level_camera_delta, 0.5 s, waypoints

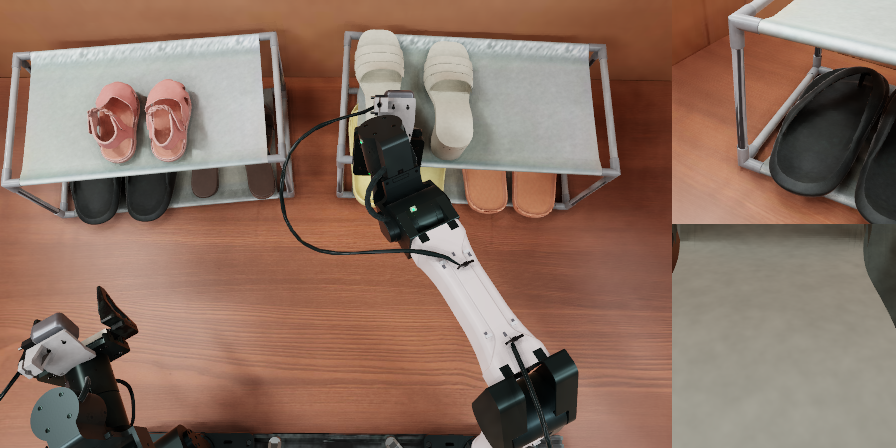R 78 729 371, 0 58 82, 100 3 -2, 56. L -384 715 76, -49 21 85, 87 -1 50, 93. Camera 969, 0 96 28, 100 0 0

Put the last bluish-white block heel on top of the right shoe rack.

R508518500497505496484 L500500500500500500501
